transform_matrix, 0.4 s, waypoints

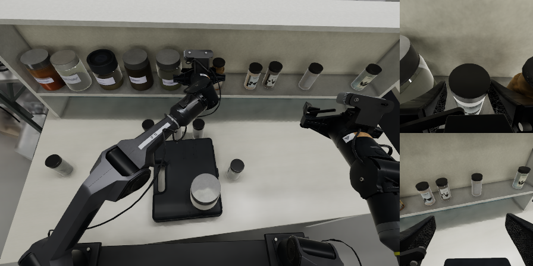R 301 -368 306, 89 -20 -40, -22 -97 -2, 99. L 550 -53 210, 88 5 -47, 5 -100 -2, 59. Camera 14 -21 694, 51 -5 -86, -5 -100 3
right matrix: 0.387 -0.224 0.894 0.301 -0.105 -0.974 -0.198 -0.368 0.916 -0.017 -0.401 0.306; gripper: 0.099
left matrix: 0.472 0.047 0.880 0.550 0.007 -0.999 0.050 -0.053 0.882 -0.017 -0.472 0.210; gripper: 0.059

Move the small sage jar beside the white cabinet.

right matrix: 0.601 -0.083 0.795 0.326 -0.088 -0.995 -0.037 -0.290 0.794 -0.047 -0.605 0.261; gripper: 0.070
left matrix: 0.479 0.050 0.876 0.477 0.011 -0.999 0.051 -0.046 0.878 -0.015 -0.479 0.250
